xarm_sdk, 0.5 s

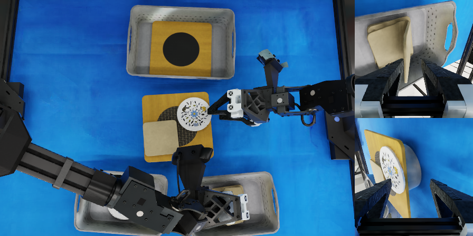R 15 -99 59, 2 81 -58, -3 -58 -81, 55. L -196 -108 88, 4 -60 -80, 4 -80 60, 24. Camera -156 6 786, 21 -1 -98, 0 -100 1
right.set_servo_cartesian([14.9, -99.1, 58.9, -125.6, 0.5, -1.8])
right.set_gripper_position(837)
left.set_servo_cartesian([-195.7, -108.0, 88.0, 143.3, -0.3, 3.3])
left.set_gripper_position(364)

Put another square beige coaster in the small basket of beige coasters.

right.set_servo_cartesian([14.9, -99.4, 58.7, -125.6, 0.5, -1.8])
right.set_gripper_position(850)
left.set_servo_cartesian([-192.9, -104.6, 71.8, 145.0, -0.9, 3.2])
left.set_gripper_position(415)
